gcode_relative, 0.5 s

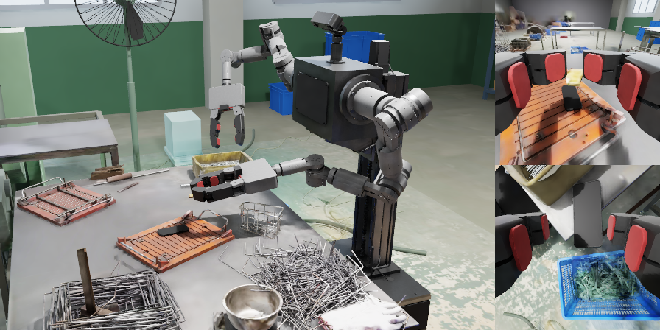R 196 -654 77, 16 49 -86, 76 -62 -21, 106. L 552 40 154, 98 -13 -16, -13 -99 -4, 3. Camera 949 1676 859, -32 -88 -34, -94 34 0

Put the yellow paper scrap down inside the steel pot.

T1 G91 G1 X0.0 Y0.0 Z0.0 A0.0 B0.0 C0.0 S105.7
T2 G91 G1 X33.7 Y81.6 Z0.0 A0.1 B0.7 C9.5 S0.0
